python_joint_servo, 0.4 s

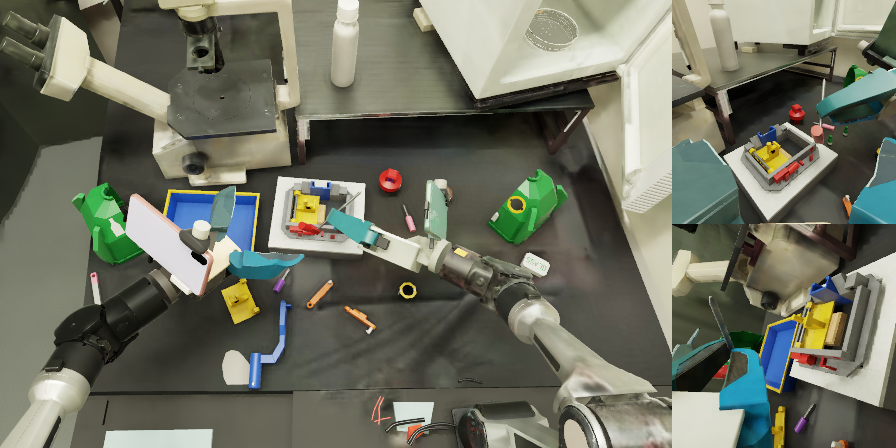R joints -1 78 -28 -72 -51 -115, 351 -68 163, 65 69 -31, 14 -51 -85, 3. L joints -1 70 -33 75 -47 84, 342 45 199, 61 -77 -18, -79 -62 -2, 36. Camera -2 10 846, 45 -10 -89, -12 -99 5
right.servo_j([-0.010, 1.358, -0.491, -1.251, -0.884, -2.000])
right.gripper.move(0.003)
left.servo_j([-0.025, 1.229, -0.572, 1.310, -0.829, 1.466])
left.gripper.move(0.036)

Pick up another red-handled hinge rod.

right.servo_j([-0.145, 1.389, -0.564, -1.353, -1.015, -2.030])
right.gripper.move(0.000)
left.servo_j([-0.054, 1.334, -0.660, 1.376, -0.921, 1.445])
left.gripper.move(0.037)
